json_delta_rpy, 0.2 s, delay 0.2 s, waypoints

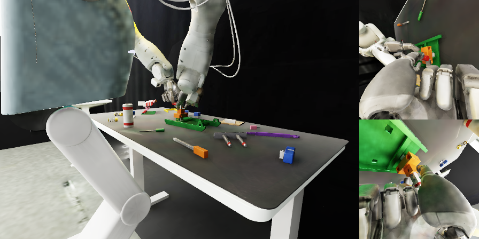R 463 11 79, -5 53 -84, -99 -11 -1, 41, tips -40 -70 204, -35 -117 203, -18 -75 101, 2 -78 93, 20 -85 82. L 456 67 97, -58 -57 -58, 63 13 -76, 11, tips -41 91 191, -42 110 193, -21 77 100, 0 79 94, 18 86 83. Camera -139 -683 200, 63 75 -19, 77 -64 0

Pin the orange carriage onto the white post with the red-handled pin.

{"right": {"position": {"x": -0.1, "y": 2.6, "z": -6.4}, "rotation": {"roll": -0.4, "pitch": 0.1, "yaw": -0.3}, "grip": 0.45, "thumb": {"thumb_x": 0.1, "thumb_y": -0.1, "thumb_z": 0.0}, "index": {"index_x": 0.1, "index_y": 0.2, "index_z": 0.0}, "ring": {"ring_x": 0.1, "ring_y": 0.1, "ring_z": 0.1}}, "left": {"position": {"x": -0.6, "y": 0.9, "z": -1.0}, "rotation": {"roll": 0.2, "pitch": -1.9, "yaw": -0.3}, "grip": 0.00, "thumb": {"thumb_x": 0.0, "thumb_y": -0.3, "thumb_z": 0.2}, "index": {"index_x": 0.1, "index_y": -0.3, "index_z": -0.1}}}
